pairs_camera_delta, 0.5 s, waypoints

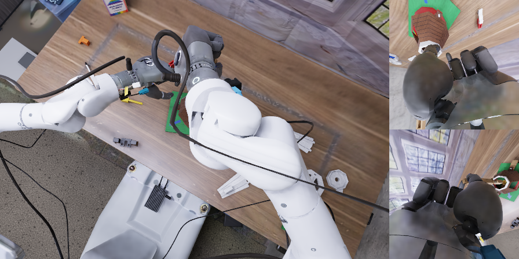R 44 -152 553, 58 -27 77, 57 81 -14, 12, tips -32 -156 234, -32 -175 235, -13 -152 139, 9 -147 136, 26 -157 126. L -67 -129 794, 33 25 91, 41 -90 10, 24, tips -34 142 237, -35 174 237, -12 143 142, 9 141 144, 23 151 131. Camera 956, 0 -23 -97

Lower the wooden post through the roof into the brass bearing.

R: position x=-27 y=-9 z=+14 rotation rx=-1.1 ry=+2.6 rz=-2.9 grip=-12 index index_x=+0 index_y=+0 index_z=+0 | L: position x=+25 y=-31 z=+15 rotation rx=-6.2 ry=-0.7 rz=-9.1 grip=-1
